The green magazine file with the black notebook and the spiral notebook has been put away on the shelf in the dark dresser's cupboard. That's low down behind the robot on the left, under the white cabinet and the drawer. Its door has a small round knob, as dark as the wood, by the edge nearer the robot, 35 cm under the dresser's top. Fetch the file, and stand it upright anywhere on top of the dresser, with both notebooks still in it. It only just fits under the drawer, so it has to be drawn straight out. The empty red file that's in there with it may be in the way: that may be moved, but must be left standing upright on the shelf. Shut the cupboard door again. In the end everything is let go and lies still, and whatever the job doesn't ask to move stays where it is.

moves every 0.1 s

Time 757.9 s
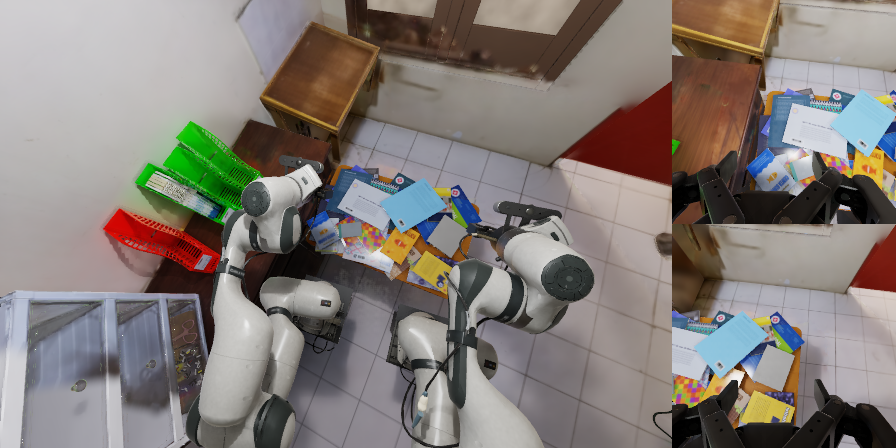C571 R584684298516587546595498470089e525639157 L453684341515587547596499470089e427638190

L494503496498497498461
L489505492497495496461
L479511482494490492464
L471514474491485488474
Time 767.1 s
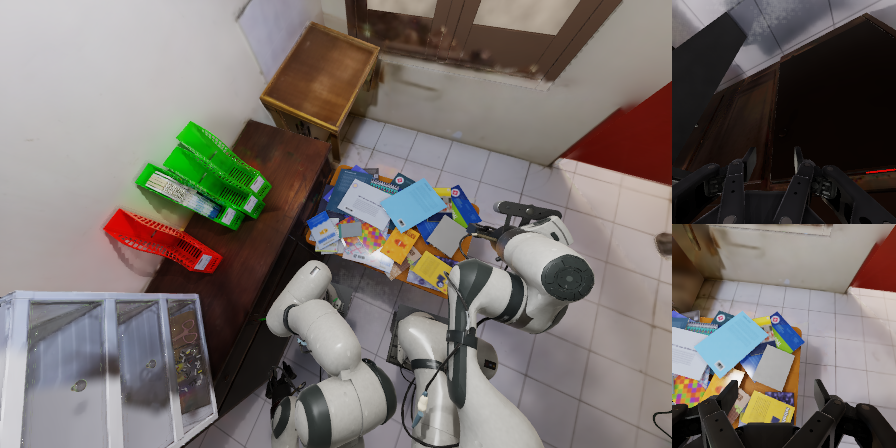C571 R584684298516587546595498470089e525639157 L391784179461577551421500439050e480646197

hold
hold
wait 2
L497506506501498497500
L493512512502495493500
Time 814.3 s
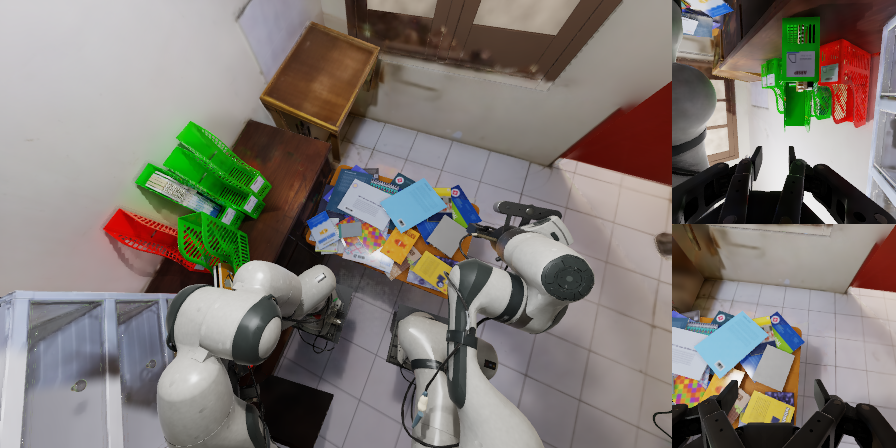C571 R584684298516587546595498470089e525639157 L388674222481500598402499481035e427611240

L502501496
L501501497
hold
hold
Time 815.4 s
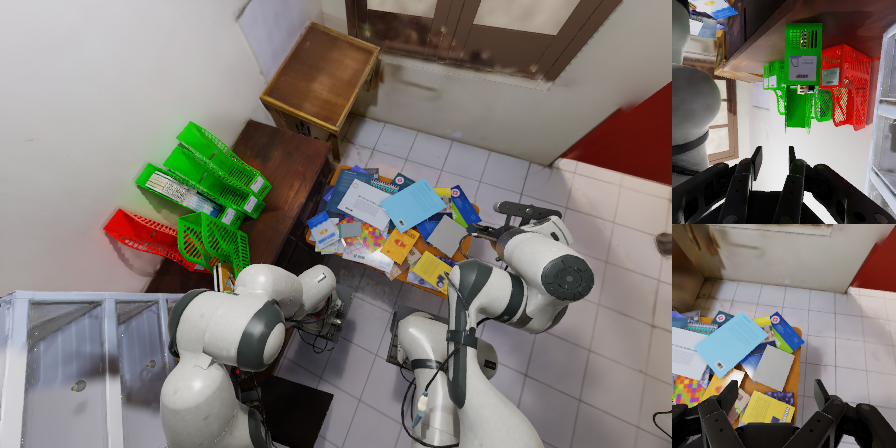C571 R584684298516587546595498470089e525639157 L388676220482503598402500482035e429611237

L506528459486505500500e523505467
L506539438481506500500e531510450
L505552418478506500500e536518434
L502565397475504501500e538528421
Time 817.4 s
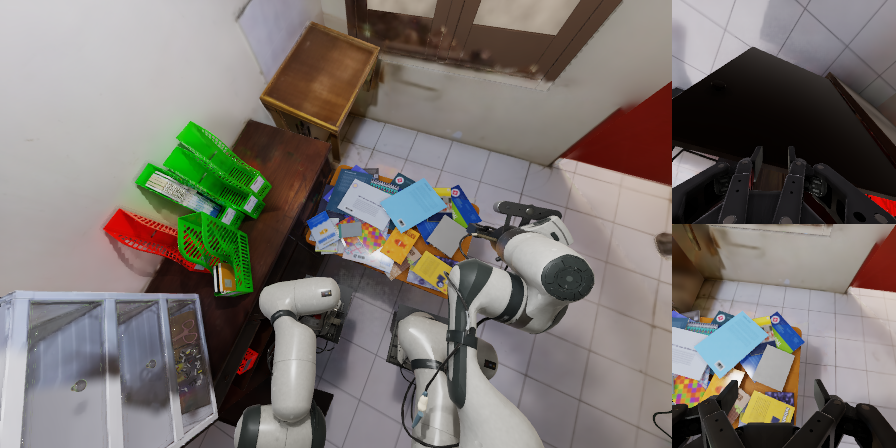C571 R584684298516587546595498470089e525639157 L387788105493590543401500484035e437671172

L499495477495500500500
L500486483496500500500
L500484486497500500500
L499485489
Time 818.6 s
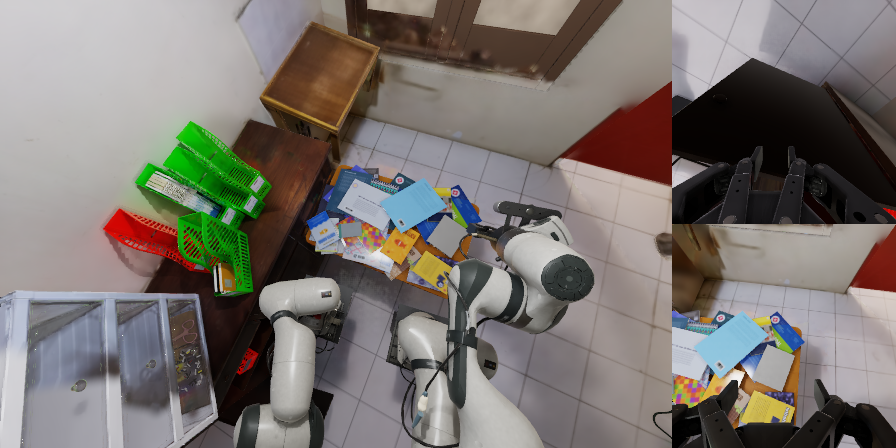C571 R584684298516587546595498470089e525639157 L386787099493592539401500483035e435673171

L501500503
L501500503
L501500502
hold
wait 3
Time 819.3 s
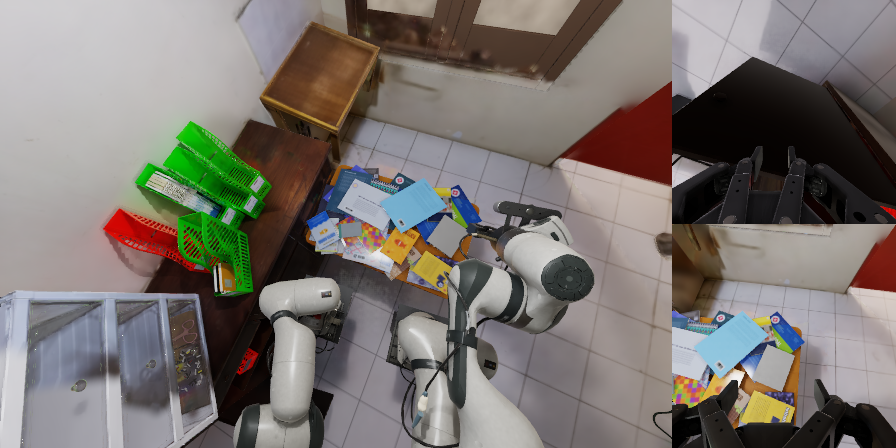C571 R584684298516587546595498470089e525639157 L387787099494592539401500483035e435673171

hold
hold
hold
hold
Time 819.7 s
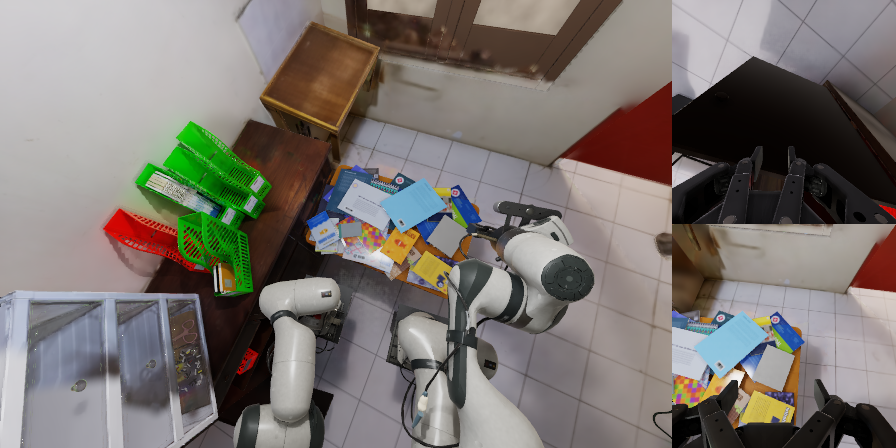C571 R584684298516587546595498470089e525639157 L387787099494592539401500483035e435673171

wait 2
L498511501
L499522502
L500535505
L500547505
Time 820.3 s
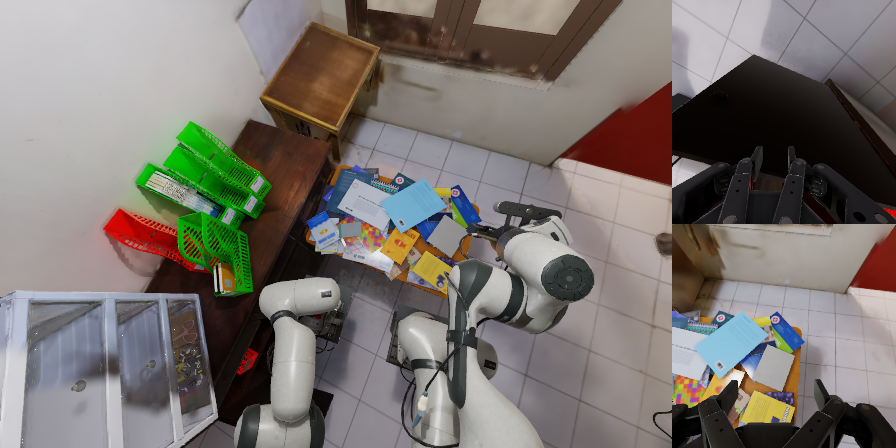C571 R584684298516587546595498470089e525639157 L388790102494591540401501484035e436673171

L501544511e513519496
L502537517e519510498
L502523524500497501500
L503512529501494501500
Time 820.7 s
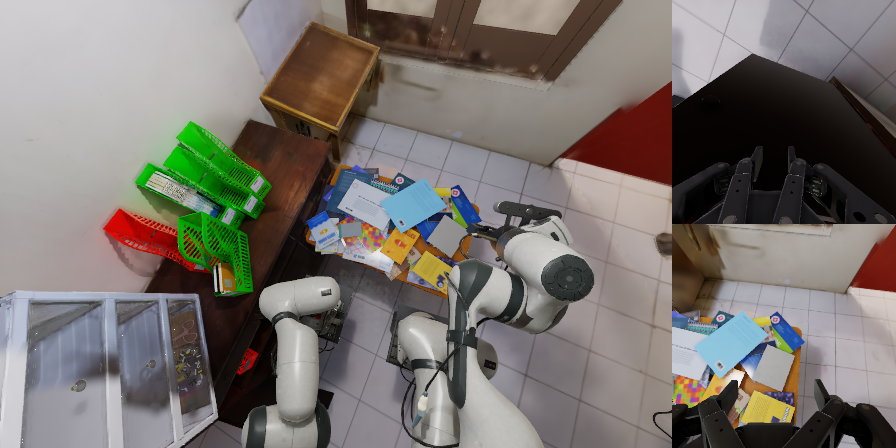C571 R584684298516587546595498470089e525639157 L389800106495591541401500486035e439676171

L504505538503492501500
L505501545504492500500
L503498542503493500500
L501497545504492500500e525477509
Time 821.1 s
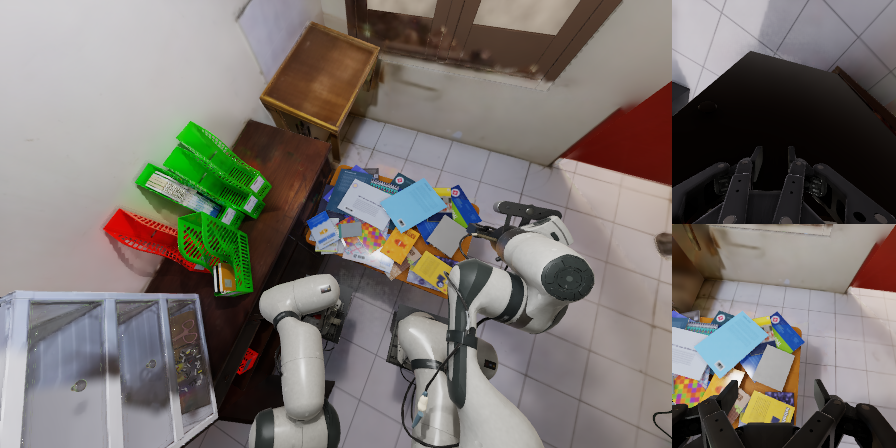C571 R584684298516587546595498470089e525639157 L391802119491589545402500480035e446671172

L498496547504491501500e524477510
L496496549504491501500
L493497550504490501500
L490497551505490501500
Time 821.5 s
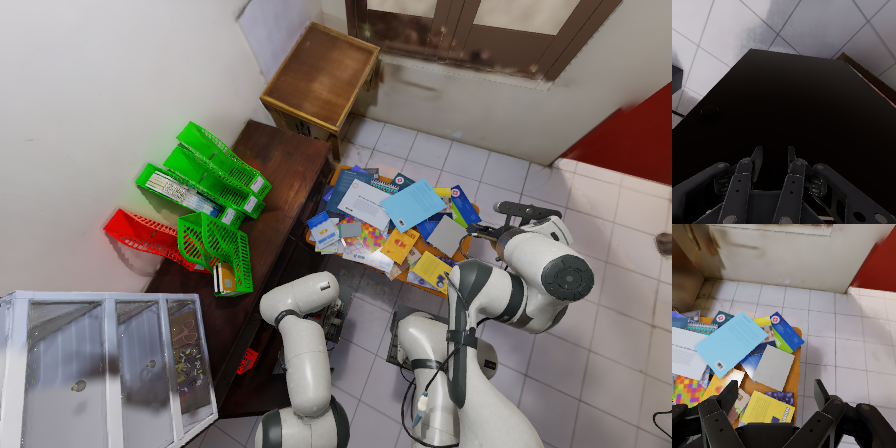C571 R584684298516587546595498470089e525639157 L392802132487586549403500475035e452666175

L487496550505490501500
L484496550505490502500
L481495549505489502500
L480495546505489502500
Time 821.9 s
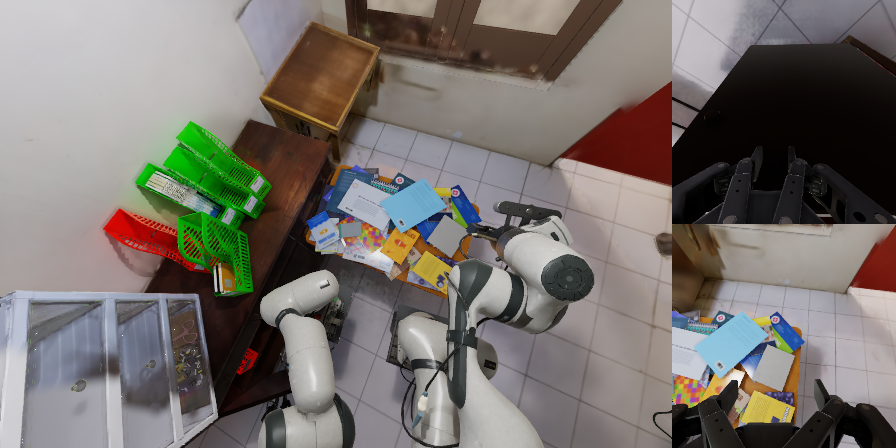C571 R584684298516587546595498470089e525639157 L389802145484584552405500470035e456662177

L477495545506489502500
L474495544506489502500
L472496542506489503500
L469496541506488503500
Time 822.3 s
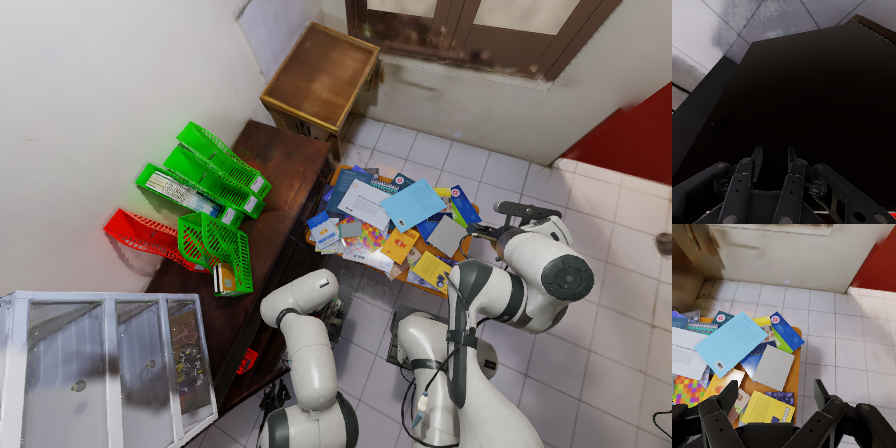C571 R584684298516587546595498470089e525639157 L383801161477579556407500463035e458660178

L466496539506488503500
L465496537506488503500
L462496535506489503500
L459497533506489504500
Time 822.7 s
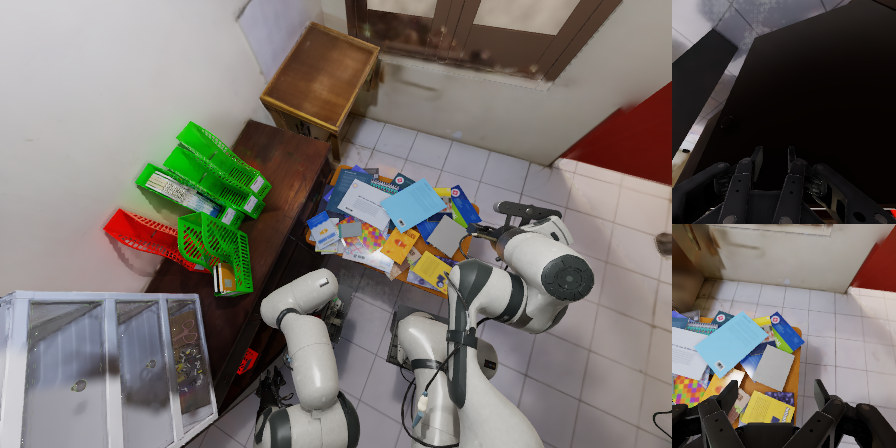C571 R584684298516587546595498470089e525639157 L376801174472575559410501456035e459660178

L457498530506488504500
L455499526506488504500
L456500522506489504500
L458501518506490504500
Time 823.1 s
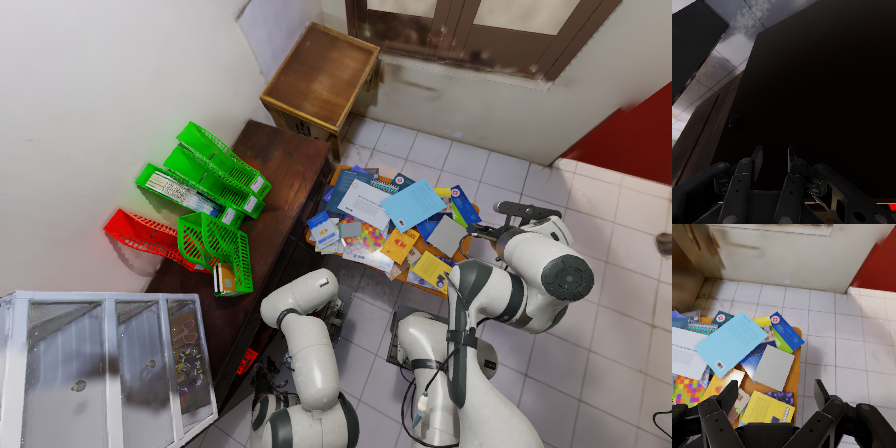C571 R584684298516587546595498470089e525639157 L367799183466572561413501451035e458661178

L465502511504491503500
L468503506504492503500
L470503503503492503500
L471502502503492502500
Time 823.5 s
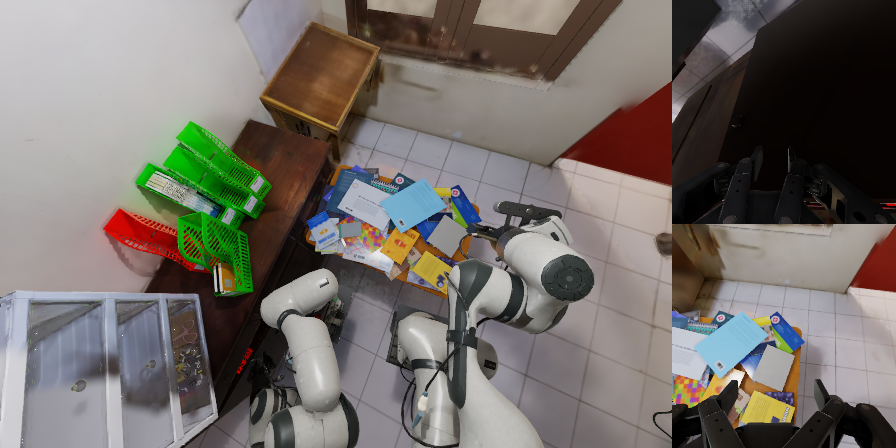C571 R584684298516587546595498470089e525639157 L362799187462569561415500448035e458663177

L472502501503493502500
L475502500503493502500
L475502499502494502500
L475502499502494502500
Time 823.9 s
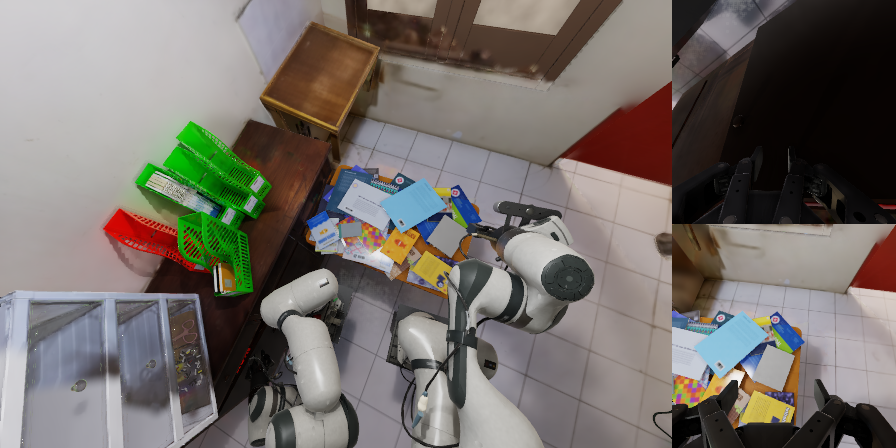C571 R584684298516587546595498470089e525639157 L360799189461568562416500446035e458665176

L475502500502494501500
L476502499502494501500
L478502498502494501500
L480502497502494501500
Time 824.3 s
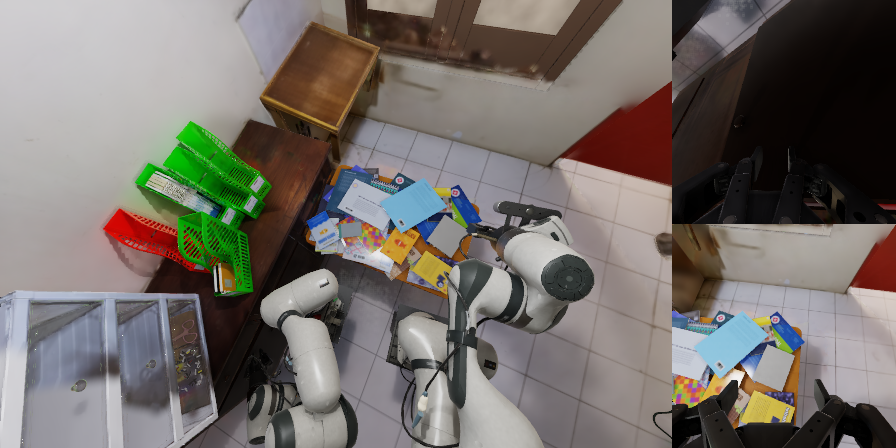C571 R584684298516587546595498470089e525639157 L357799190460568562416500445035e457665176

L482502496502495501500
L484502495502495501500
L484502495502495501500
L484502495502495501500
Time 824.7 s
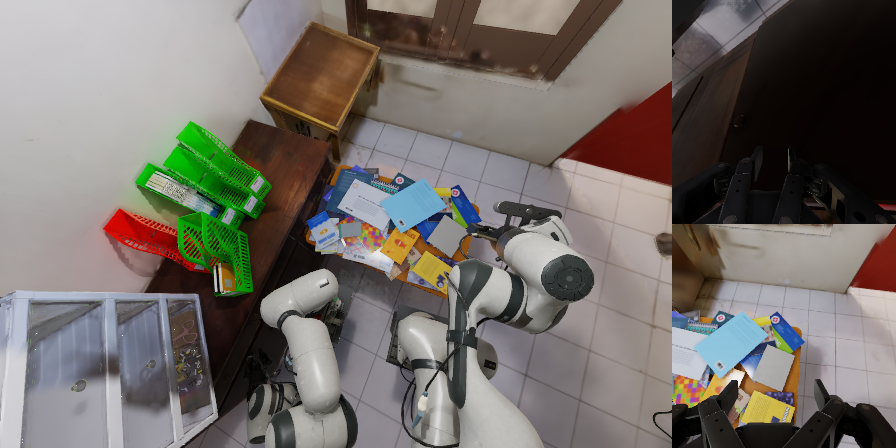C571 R584684298516587546595498470089e525639157 L357799190459567562417500444035e457666176

L485502495501496501500
L488502495501497501500
L491502496
L492502498
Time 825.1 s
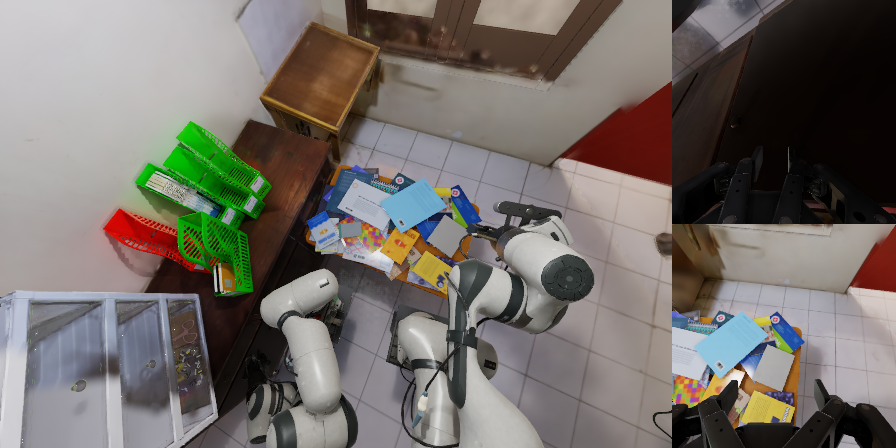C571 R584684298516587546595498470089e525639157 L355800189457567561419501442035e458667175

L493501499
L493501500
L494500501
L494500502
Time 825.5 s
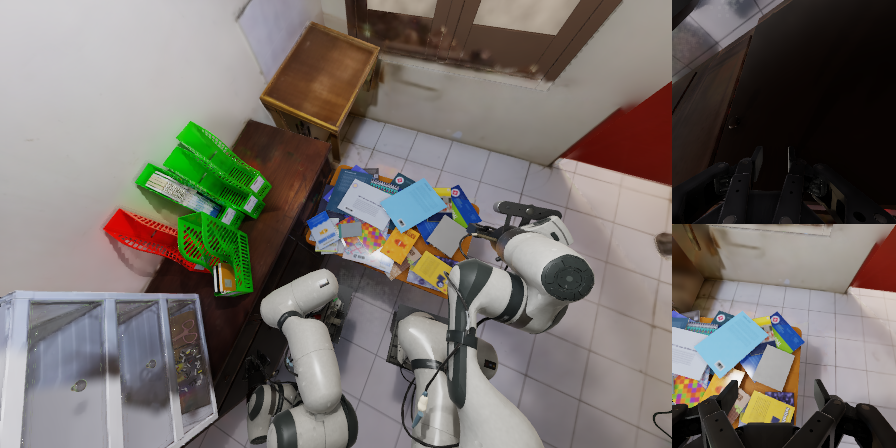C571 R584684298516587546595498470089e525639157 L355800188456567561419501441035e458668175

L494500502
L494500502
L494500502
L494500502
L494500502
L494500502
L494500502
L502497497
L510494492
L518483487
L527471483
L534458483
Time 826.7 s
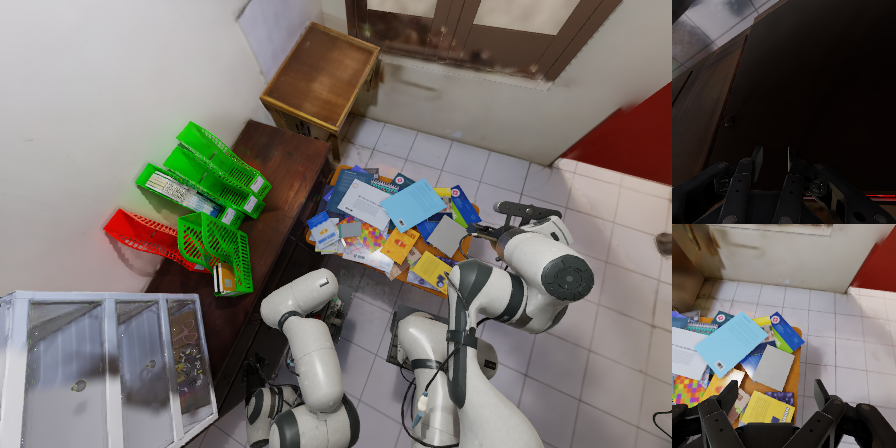C571 R584684298516587546595498470089e525639157 L354797184454566560420499440035e460667176

L540448483
L538458490500503498500
L534472499499504497500
L529486508499505496500
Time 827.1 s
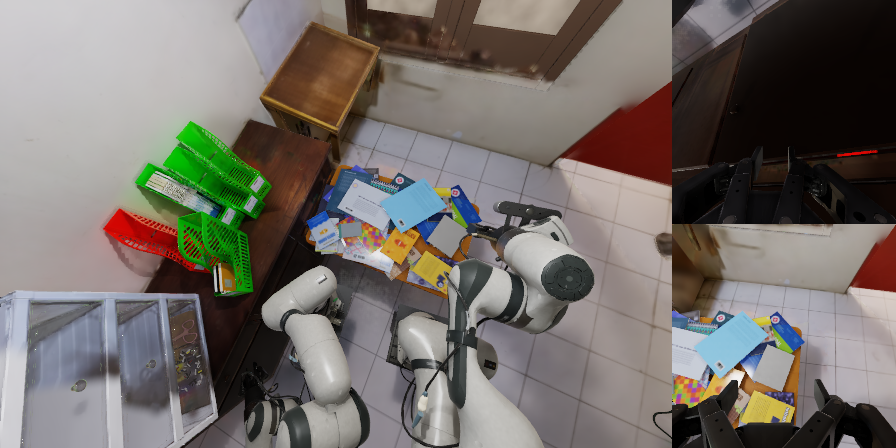C571 R584684298516587546595498470089e525639157 L358786178452565559421498438035e466661180

L524494512500505496500
L522496512500504497500
L522497510500504497500
L521497507500503497500
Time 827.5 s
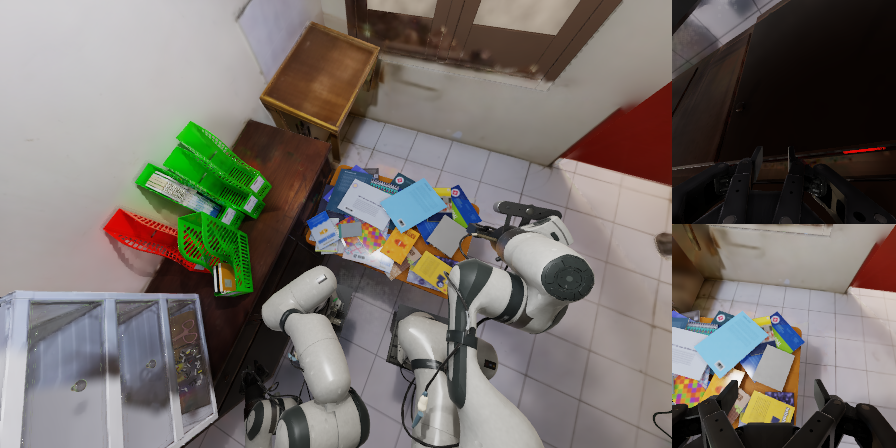C571 R584684298516587546595498470089e525639157 L359785181454565561420499440035e465659181

L519498502499503498500
L514499499
L507500499
hold
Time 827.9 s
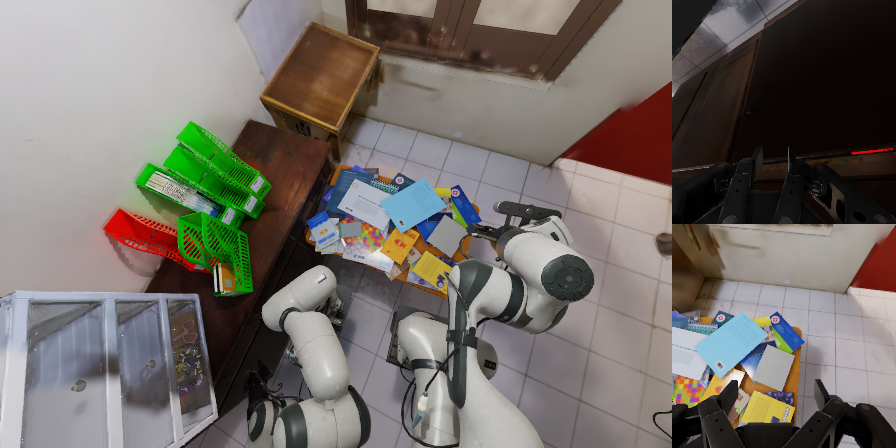C571 R584684298516587546595498470089e525639157 L364785181457567561419500442035e466656183

L497501501
L496502500
L496502499
L496502499
L496502499
L496502499
L496502499
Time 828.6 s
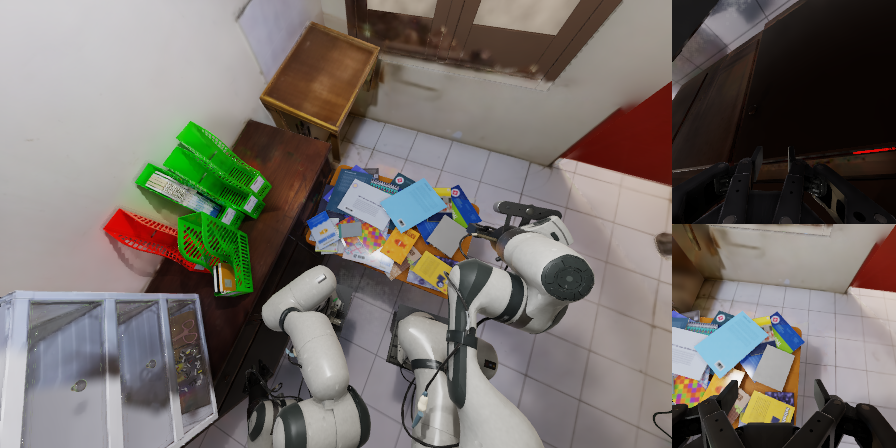C571 R584684298516587546595498470089e525639157 L364785181457567561418500442035e466655183

L496502499
L496501498
L497501497
L498501496
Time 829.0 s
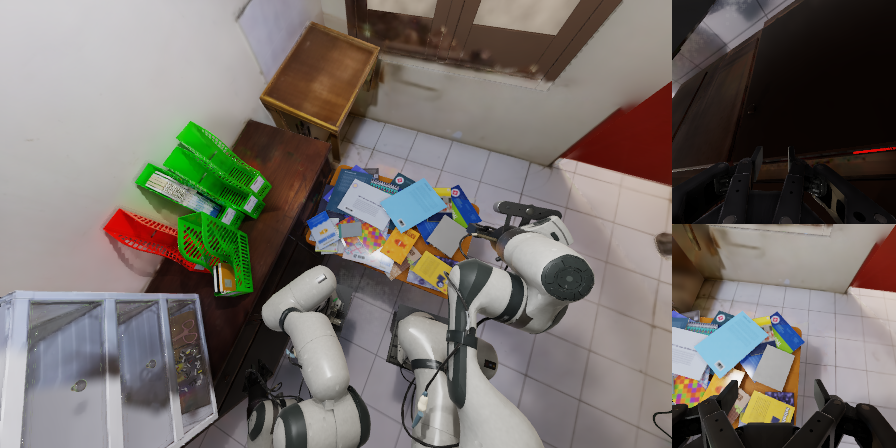C571 R584684298516587546595498470089e525639157 L364785182457566561418500442035e466656182

L499501497
hold
hold
hold
